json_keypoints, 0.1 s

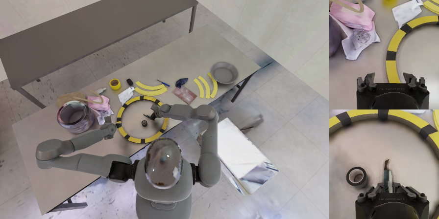R 518 157 23, 20 45 -87, 91 -42 0, 23. L 390 423 113, 48 14 -87, 26 -96 -1, 71. Camera -115 -12 1431, 45 3 -89, 6 -100 0
{"right": {"points": [493.0, 103.0, 127.4, 498.2, 165.6, 23.0, 536.9, 147.8, 22.9]}, "left": {"points": [332.7, 406.2, 217.5, 401.9, 378.5, 112.9, 377.8, 466.7, 113.6]}}

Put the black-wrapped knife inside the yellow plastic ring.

{"right": {"points": [494.1, 102.9, 121.2, 509.5, 161.0, 16.8, 527.7, 152.6, 16.8]}, "left": {"points": [332.8, 406.0, 217.6, 402.1, 378.0, 113.1, 377.9, 466.9, 113.8]}}
